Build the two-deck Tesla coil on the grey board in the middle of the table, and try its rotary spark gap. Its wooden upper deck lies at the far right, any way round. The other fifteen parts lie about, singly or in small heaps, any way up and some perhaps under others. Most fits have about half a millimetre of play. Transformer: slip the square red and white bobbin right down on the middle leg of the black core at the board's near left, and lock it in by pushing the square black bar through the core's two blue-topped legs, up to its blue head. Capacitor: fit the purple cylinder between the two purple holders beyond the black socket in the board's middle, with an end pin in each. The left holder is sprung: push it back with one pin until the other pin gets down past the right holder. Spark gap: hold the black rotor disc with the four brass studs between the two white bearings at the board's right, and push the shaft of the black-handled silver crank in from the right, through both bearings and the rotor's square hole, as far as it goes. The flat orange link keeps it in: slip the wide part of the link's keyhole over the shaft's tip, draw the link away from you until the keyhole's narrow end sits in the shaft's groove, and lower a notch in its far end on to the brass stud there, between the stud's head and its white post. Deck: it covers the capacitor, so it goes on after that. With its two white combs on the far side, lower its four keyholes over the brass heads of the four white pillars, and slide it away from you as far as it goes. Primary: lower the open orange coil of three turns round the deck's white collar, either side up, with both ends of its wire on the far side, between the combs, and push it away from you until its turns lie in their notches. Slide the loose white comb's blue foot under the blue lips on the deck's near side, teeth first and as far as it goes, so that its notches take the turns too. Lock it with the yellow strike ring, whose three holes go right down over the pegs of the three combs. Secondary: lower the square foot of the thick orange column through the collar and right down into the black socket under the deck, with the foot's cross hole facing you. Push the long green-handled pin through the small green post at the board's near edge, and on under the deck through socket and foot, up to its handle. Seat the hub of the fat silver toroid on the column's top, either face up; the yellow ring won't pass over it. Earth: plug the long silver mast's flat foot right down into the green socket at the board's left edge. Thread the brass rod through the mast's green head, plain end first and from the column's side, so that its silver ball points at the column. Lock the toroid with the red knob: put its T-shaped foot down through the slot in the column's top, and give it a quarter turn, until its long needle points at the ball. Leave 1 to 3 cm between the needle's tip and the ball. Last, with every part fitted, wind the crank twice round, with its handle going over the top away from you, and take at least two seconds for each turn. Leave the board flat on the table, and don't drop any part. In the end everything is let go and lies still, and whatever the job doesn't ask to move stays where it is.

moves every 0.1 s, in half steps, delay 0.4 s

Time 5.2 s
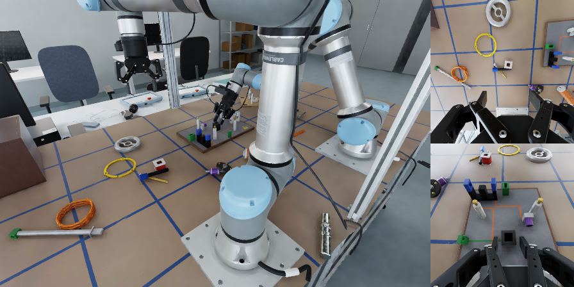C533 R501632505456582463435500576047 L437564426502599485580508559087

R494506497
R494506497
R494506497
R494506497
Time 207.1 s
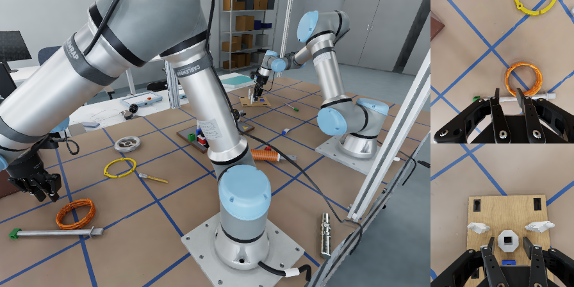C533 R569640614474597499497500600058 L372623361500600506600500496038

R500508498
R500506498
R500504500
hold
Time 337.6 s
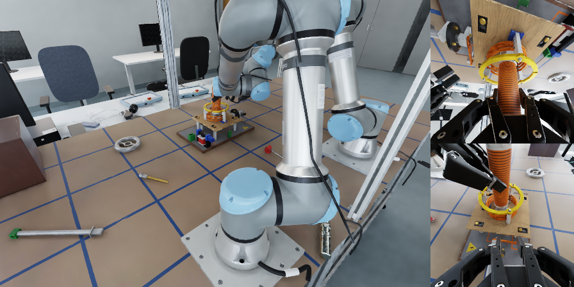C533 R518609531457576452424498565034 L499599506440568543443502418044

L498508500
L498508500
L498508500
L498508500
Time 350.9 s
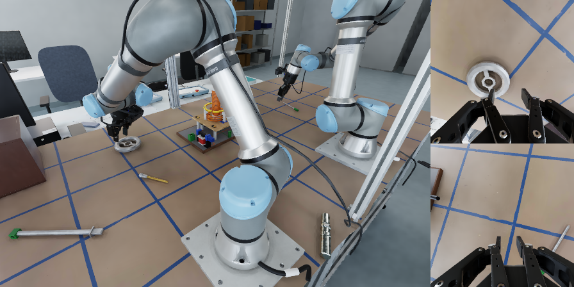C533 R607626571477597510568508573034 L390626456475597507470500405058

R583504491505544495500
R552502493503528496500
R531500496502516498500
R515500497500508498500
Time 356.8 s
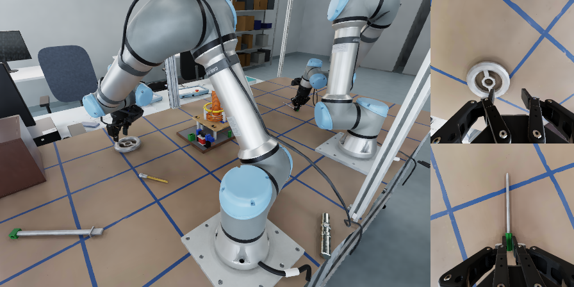C533 R632644574493597521594500533014 L390626456475597507470500405058

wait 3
R500488500
R500476500
R500472500
R500464502
R502458502
R502454502
R502458502
R500468502
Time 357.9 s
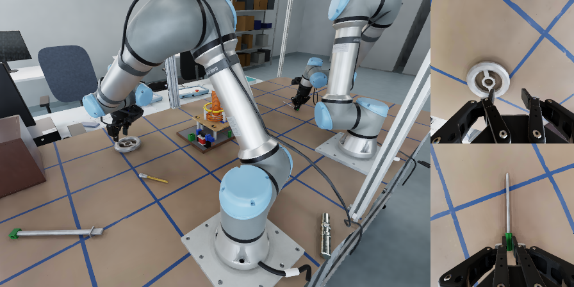C533 R632641574493598521594500533013 L390626456475597507470500405058

R500480502
R500488502
R500494502
hold
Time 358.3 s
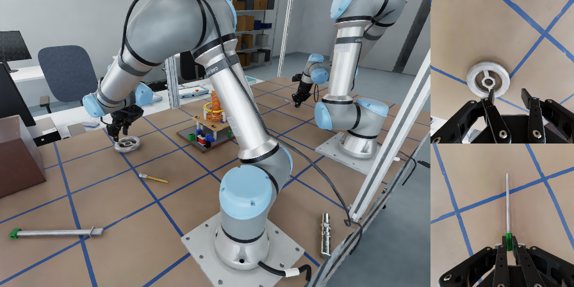C533 R632636574493597521595500533013 L390626456475597507470500405058

hold
hold
hold
hold
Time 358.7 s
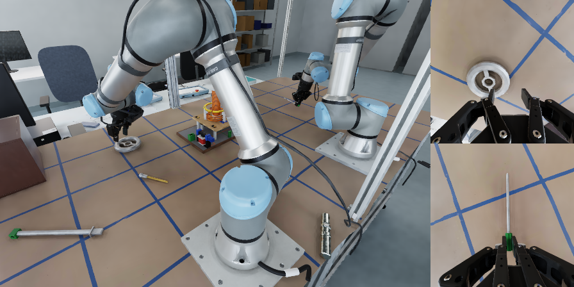C533 R632635574493597521595500533013 L390626456475597507470500405058

R491500494
R467500480
R428498458500496500490
R385498426498492500490
R345496392496488499490
R315494354496486499490
R298494317496484497490
R343496347496488497490
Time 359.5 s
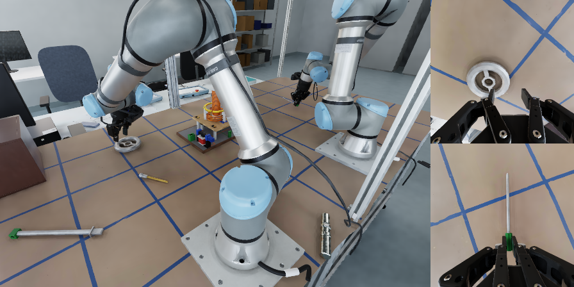C533 R627634571493597521594500534013 L390626456475597507470500405058

R343496323498486498490
R348496297498484498490
R382496332498488498490
R384496302498486498490
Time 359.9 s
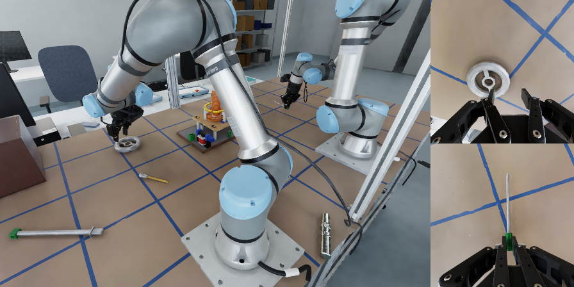C533 R604633554492598519592500539013 L390626456475597507470500405058

R396496282500484498490
R405496253500482500490
R431498300502486500490
R448498297502484500490
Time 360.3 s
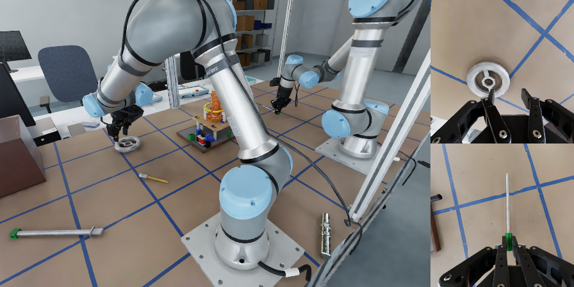C533 R587632533492598518590499544013 L390626456475597507470500405058

R465498302502486500490
R477498303502486500490
R487500313502486500490
R499500341502488500490
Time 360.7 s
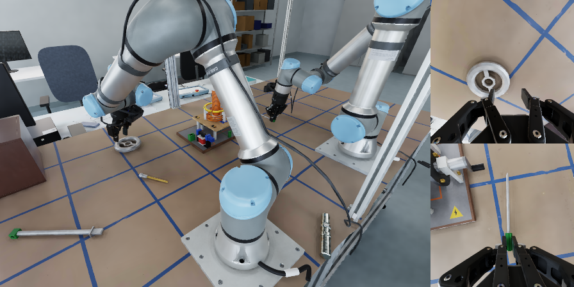C533 R576632507490598518586499550013 L390626456475597507470500405058

R504502381502490500490
R506502424502494500490
R506502456
R504502476
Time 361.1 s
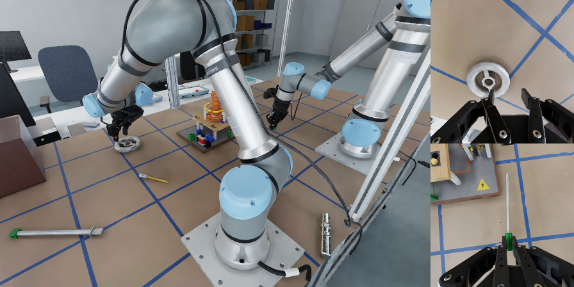C533 R573631484489598518583499555013 L390626456475597507470500405058

R504502489
R503502494
R503502496
hold
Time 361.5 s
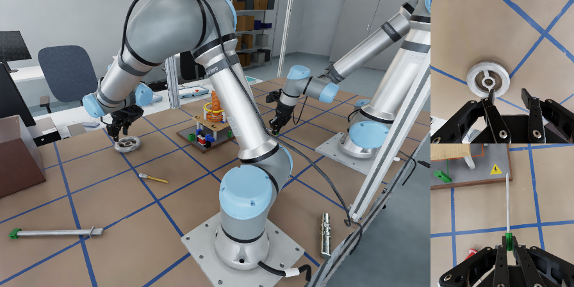C533 R573631475488598519582499557013 L390626456475597507470500405058

hold
R483500491
R441496469502494502490
R385496430504488503490
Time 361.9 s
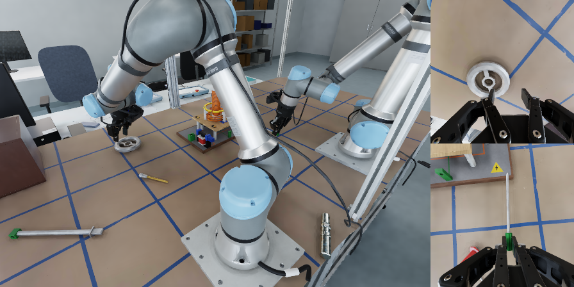C533 R573631474488598519582499558013 L390626456475597507470500405058

R337500389503484505490
R321506357505482507490
R342510361503484507490
R388510392503488505490
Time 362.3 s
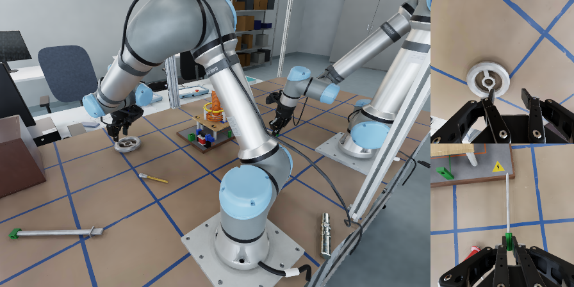C533 R570631472488597519581499558013 L390626456475597507470500405058

R429508430501492504490
R462504461
R481502482
R489500492
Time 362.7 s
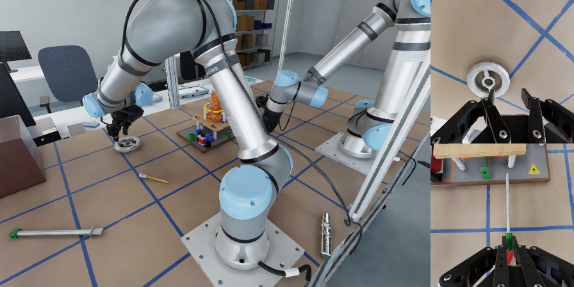C533 R550632457484597520577500564013 L390626456475597507470500405058

R494500497
R496500499
hold
hold
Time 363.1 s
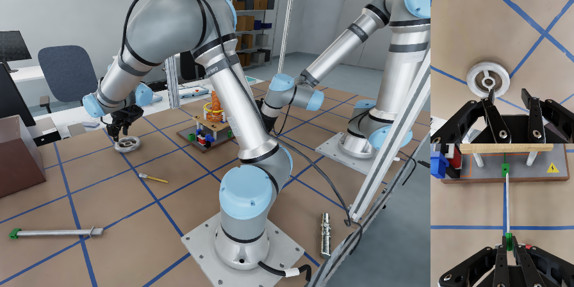C533 R546632452483597520576500565013 L390626456475597507470500405058

hold
hold
R502506502
R499512504
